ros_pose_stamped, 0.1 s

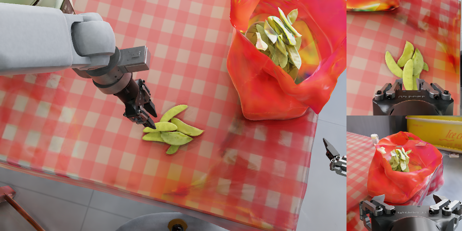R 300 -338 177, 79 22 -58, 26 -96 -1, 102. L 358 58 50, -25 -38 -89, -97 5 25, 30. Camera 96 14 1021, 27 0 -96, 0 -100 0
right_pose: {position: {x: 0.2998, y: -0.3376, z: 0.1766}, orientation: {x: -0.880, y: -0.115, z: -0.456, w: 0.067}}
right_gripper: {position: 0.1018}
left_pose: {position: {x: 0.3578, y: 0.0575, z: 0.0496}, orientation: {x: 0.686, y: -0.689, z: 0.049, w: 0.228}}
left_gripper: {position: 0.0305}

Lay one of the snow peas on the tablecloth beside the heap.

left_pose: {position: {x: 0.3588, y: 0.0511, z: 0.0486}, orientation: {x: 0.684, y: -0.692, z: 0.053, w: 0.223}}
left_gripper: {position: 0.0296}
